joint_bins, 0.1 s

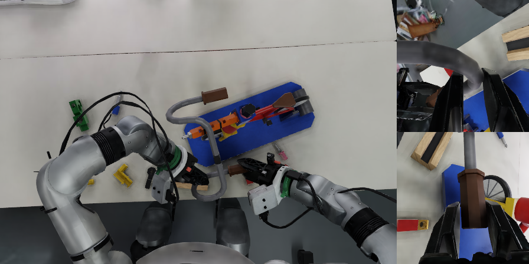R joints -86 -101 110 -30 11 -23 9, 211 -97 113, 30 74 -61, 69 27 67, 21. L joints -108 48 -111 0 32 -53 11, 180 -8 108, -36 -60 -71, 37 61 -70, 14. Camera 176 -7 862, 15 2 -99, 3 -100 -1

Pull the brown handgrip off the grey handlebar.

128 128 128 128 128 128 128 0 128 128 128 128 128 128 128 0
